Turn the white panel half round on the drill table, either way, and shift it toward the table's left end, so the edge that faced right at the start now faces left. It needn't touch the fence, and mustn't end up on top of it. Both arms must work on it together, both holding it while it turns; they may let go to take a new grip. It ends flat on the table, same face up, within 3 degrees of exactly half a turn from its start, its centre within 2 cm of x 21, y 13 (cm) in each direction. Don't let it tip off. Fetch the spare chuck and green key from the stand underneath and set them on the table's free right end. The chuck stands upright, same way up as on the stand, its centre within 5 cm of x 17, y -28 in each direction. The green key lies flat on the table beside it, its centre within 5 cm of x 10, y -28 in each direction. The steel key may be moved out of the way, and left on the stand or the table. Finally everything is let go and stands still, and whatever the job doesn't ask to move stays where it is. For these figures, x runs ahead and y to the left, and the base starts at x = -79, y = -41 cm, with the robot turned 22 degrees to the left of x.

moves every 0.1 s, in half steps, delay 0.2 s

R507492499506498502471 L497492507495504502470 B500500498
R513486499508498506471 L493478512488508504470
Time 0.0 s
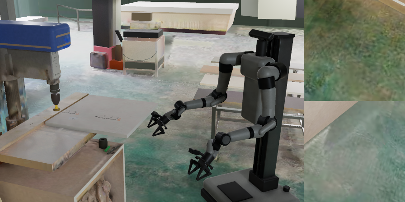C520 R499743768424564486464477590089e613693801 L553745636436566461464520591090e658693689

R524470499515496511483 L487464527478516506483
R538472503521496511500 L486454533471520507500
R542464502527496513500e542516513 L486448540468522509500
R542460502529496514500e544516509 L486444540466524508500e532506500
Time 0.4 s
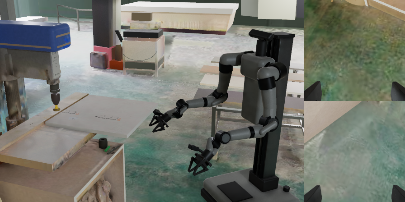C520 R501737767421560488463469588059e615693803 L551741641431561460471526592059e661693689

R546460499527494513500 L485444541466524510500e528504501
R546460493525492513500 L483444547468526510500
R541456506528496516500e533506520 L484448550466526508500
R542454502528494516500e536508513 L486442540464524509500
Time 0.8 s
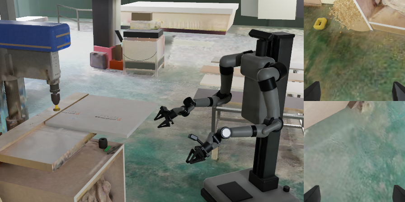C520 R509728766415553495464450579060e622696806 L548731649421547461483545588060e667694689

R547460496527494513500 L482438543465524511500e516494487
R546462493525492513500 L482438543465526511500e515496491
R541456500528494516500 L482440549468526510500
R540452502528494516500e518496525 L485448552466526508500
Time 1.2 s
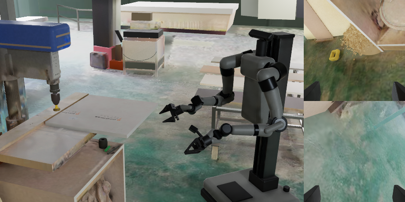C520 R517718766410543501468432567060e627696811 L545720658412533465494564577060e671692685

R541454500528494516500e519496521 L482442549466526510500
R545460497525494513500 L480432544465526511500
R543460496528494511500 L478428543465526511500e498484478
R539452499529494514500 L481432546465526511500e497486481
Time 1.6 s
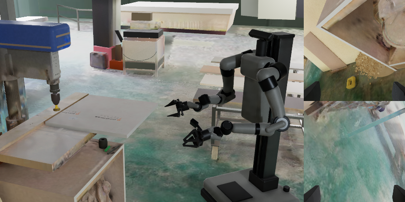C520 R524707765405532505475418551060e629694816 L542712669406523476503579562060e672690682

R536444497527494518500e496480531 L482440549468526510500
R536440497527492520500e495480528 L481440551466526510500
R539452495526492515500 L481436551465526511500
R540458497529494514500 L481434551465528511500
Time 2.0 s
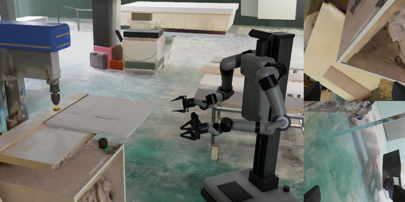C520 R532696765402520506483407534060e627690823 L539700677401512488506591541060e672687677

R534444497528494516500 L482436549465526511500
R532442496525492517500e461456527 L483436547465526511500
R527450498524494516500e467462521 L486444544470524509500
R527462498521496511500 L487452538473520508500e483480484
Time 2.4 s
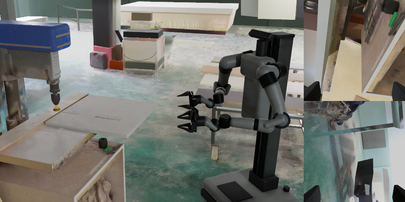C520 R542686763400507504493401513060e620681829 L535688688400503506504599516060e668681672

R518472499516496509500 L490464530480516507500e487488490
R508474501513496510500e479476509 L493472523487512505500
R506490502507500503500 L495480513492506503500
R504506502 L498488506
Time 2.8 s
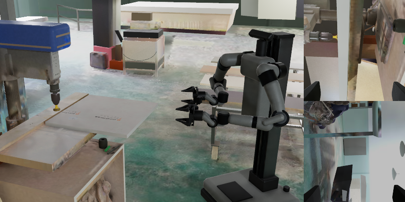C520 R546679763400501502499400503060e614675832 L533682693401501516502600503060e666678669

R499508502 L500496506
R500508500 L500496506
R501506498 L500496506
R500506500 L500494504
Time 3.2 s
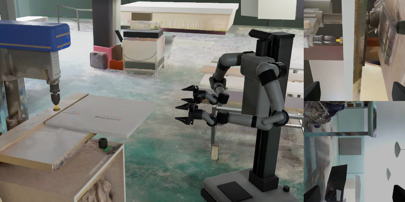C520 R546678763400500502500400501060e614675832 L533681694401501517501600501060e665678669

R500504500 L499494502
L499494502
hold
hold
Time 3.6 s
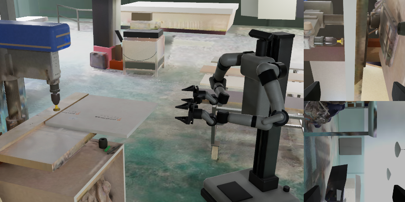C520 R546678763400500502500400501060e614675832 L533680694402500517501600501060e665678668

B503504499
B507508498
B510511497
B512514497
B513514497
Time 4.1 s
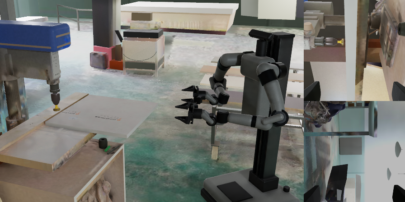C520 R546679762400500502500400501060e614675831 L532680694402500518500600501060e664678667

B513514497
B513514497
B513515497
B513515497
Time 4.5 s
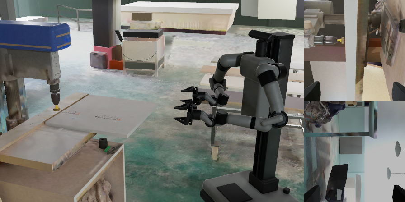C520 R545679759400500503500400501060e613675827 L530680690402500519500600501060e662678663

B513515497
B513515498
B513514497
B513514497
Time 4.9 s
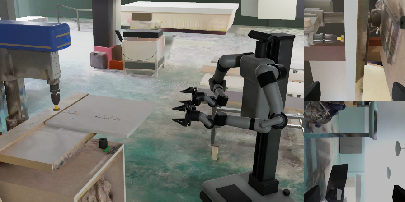C520 R543679754400500503500400501060e611675822 L528680686402500519500600500060e660678658

B512514497
B512515497
B512515497
B513515497
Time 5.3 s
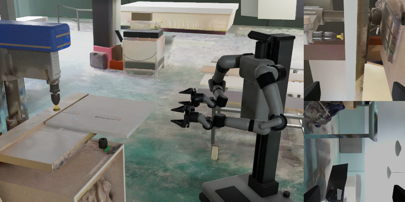C520 R541679751400500504500400501060e610675818 L526680683402500520500600500060e658678654

B513515497
B513514497
B513514497
B513514497
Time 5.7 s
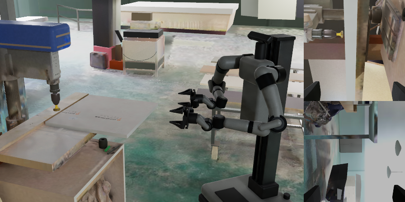C520 R540679746400500505500400501060e609675814 L524680679402500520500600500060e656678649

B513514497
B513515497
B513515497
B513515497
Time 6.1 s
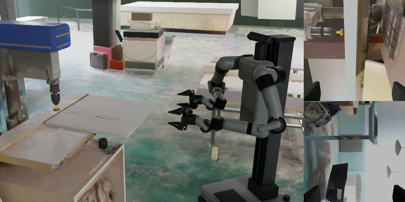C520 R538679743400500505500400501060e608675809 L522680675402500521501600500060e653678644

B513515497
B513515497
B513514497
B513514497
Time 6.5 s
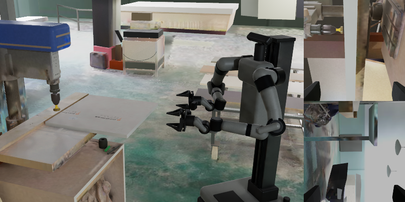C520 R536679739400500506500400501060e606675805 L520680671402500522501600500060e651678639

B513514497
B513515497
B513515497
B513515497
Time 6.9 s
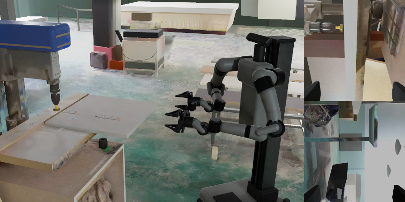C520 R534679734400500506500400501060e605675800 L518680667403500522501600500060e648678634

B512515497
B512514497
B512514497
B513514497
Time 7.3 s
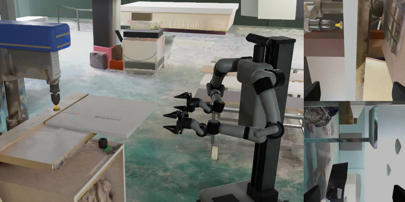C520 R533679731400500507500400501060e604675796 L516680663403500523501600500060e646678630

B513514497
B513515498
B513515498
B513515497
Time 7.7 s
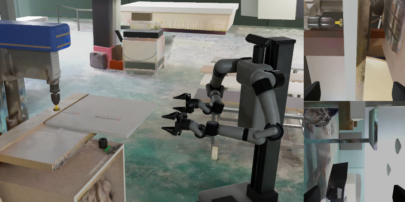C520 R531679727400500508500400501060e602675792 L514680660403500523501600500060e644678626

B513515497
B513515497
B513514497
B513514497
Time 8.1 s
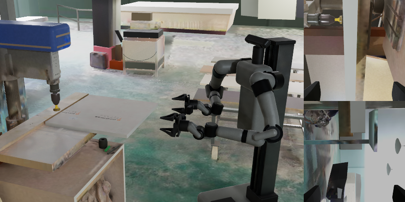C520 R529679723400500508500400501060e601675787 L511680656403500524501600500060e642678621

B513514497
B513515497
B512515497
B512515497
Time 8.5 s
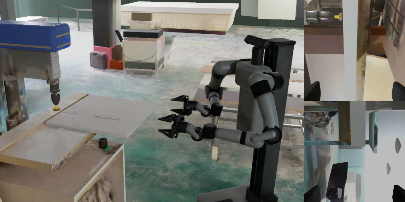C520 R528679719400500509500400501060e600675783 L509680652403500525501600500060e639678616

B513515497
B513514497
B513514497
B513514497
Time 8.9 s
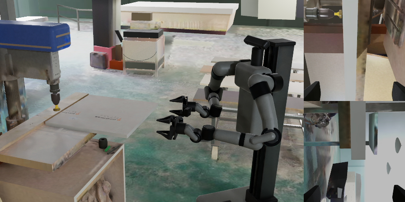C520 R526679715400500509500400501060e598675779 L507680648403500525501600500060e637678612

B513515497
B513515497
B513515497
B513515497
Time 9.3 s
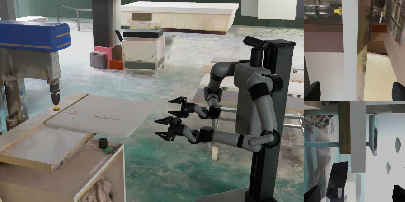C520 R524679711401500510500400501060e597675774 L505680644403500526501600500060e634678607

B513514497
B513514497
B512514497
B512515497
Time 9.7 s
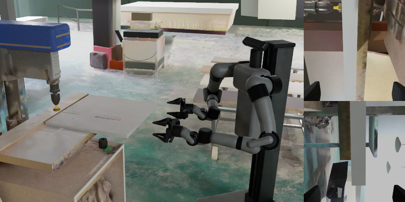C520 R522679707401500511500400501060e595675770 L502680640404500526501600500060e631678602

B512515497
B513515497
B513515497
B513514497
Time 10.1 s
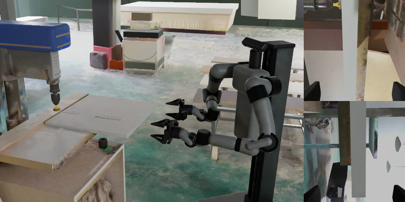C520 R520679704401500511500400501060e594675766 L500680637404500527501600500060e629678598

B513514497
B513514497
B513515497
B513515498
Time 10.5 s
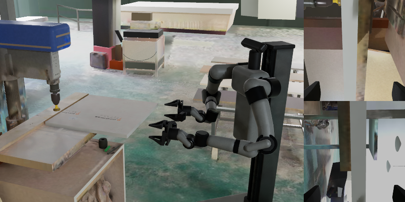C520 R518679700401500512500400501060e592675762 L498680633404500528501600500060e626678594

B513515498
B513515497
B513514497
B512514497
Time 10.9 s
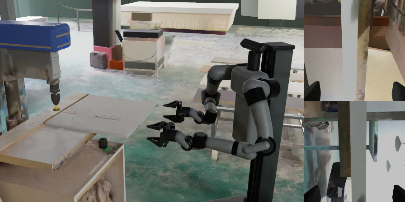C520 R516679696401500512500400501060e590675757 L495680629404500528501600500060e624678589

B512514497
B512515497
B513515497
B513515497
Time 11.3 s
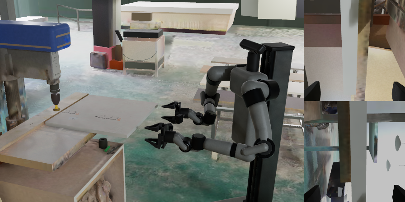C520 R514679692401500513500400501060e589675753 L493680626404500529501600500060e621678585

B513515497
B513515497
B513514497
B513514497
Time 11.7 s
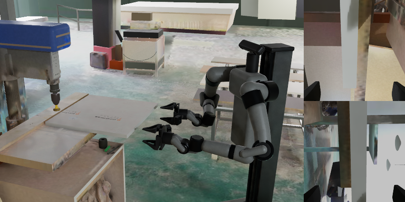C520 R512679688401500514500400501060e587675749 L490680622404500529501600500060e619678580

B513514497
B513515497
B513515497
B512515497
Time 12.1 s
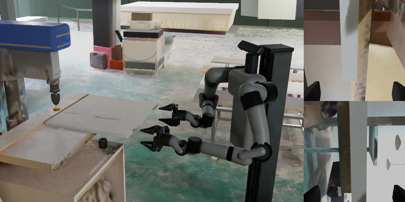C520 R510679684401500514500400501060e585675744 L488680618405500530501600500060e615678575

B512515497
B512514497
B509511498
B506507499
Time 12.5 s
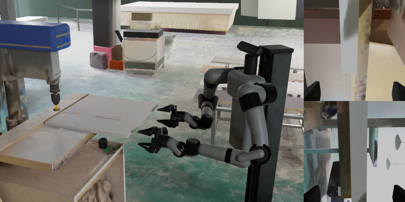C520 R508679681401500515500400501060e584675740 L486680615405500530501600500060e613678572

B504504500
hold
hold
hold
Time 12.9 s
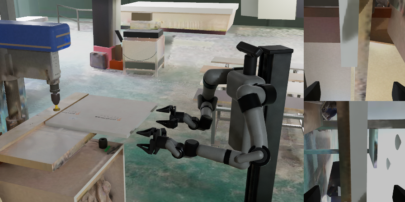C520 R507679678401500515500400501060e583675738 L484680613405500531501600500060e612677569

hold
R489500501500502500500 L492500508500508500500
R479500503500506500500 L483498516500514500500
R458496503499514502500 L466496526500524500500
R445488504499518504500 L456490540502534501500
R439490504499520502500 L449486542502538501500
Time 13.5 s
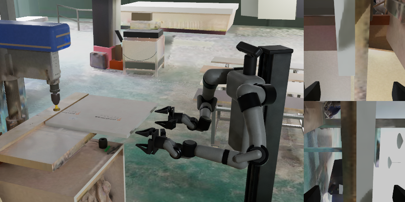C520 R504680679402501518499400500060e582676736 L482681615408502538501600499060e608676569

R439490504499522502500e492544438 L449480544502538501500
R448488503497518503500e504546437 L455480538504532501500
R459496497498514501500 L458478532503526503500
R476506498498510499500 L471486523501518502500
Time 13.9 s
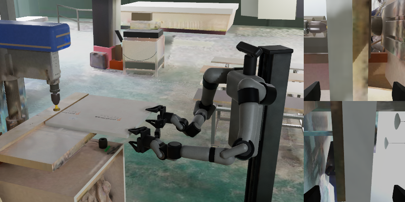C520 R492677681405499532501400500060e579683726 L474681624421503561502600498060e594671572

R481500501500508500500e519530461 L481490518501512502500e465496530
R490494499e521524475 L490494508502506501500e484506521
L495500503
R505498497 L501510502
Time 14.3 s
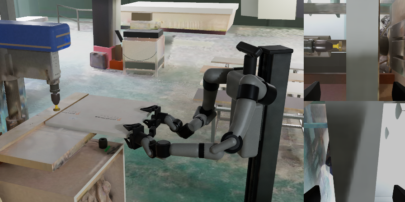C520 R486678681408500538500400500060e580689718 L468676627429499570499600500060e584667578

R503496497 L502508501
R503494497 L502508501
R503496497 L502508501
L500506500
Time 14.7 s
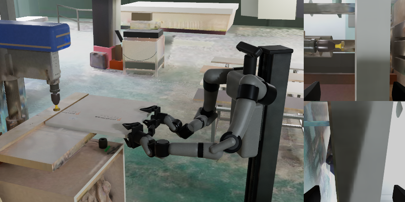C520 R486678681408500538500400500060e581690717 L468676628429500570500600500060e583668578

L500504500
hold
hold
hold
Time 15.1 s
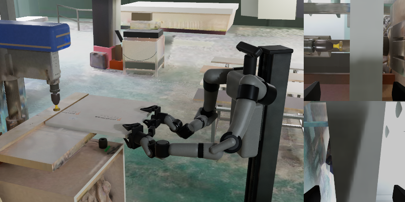C520 R486678680408500538500400500060e582690717 L468677627429500570500600500060e583668578

R500500500500500500460 L500500500500500500460
R500500500500500500460 L500502500500500500460
R500500500500500500460 L500502500500500500460
R500500500500500500474 L500498500500500500474
R500498500499500502483 L499494502499500502482
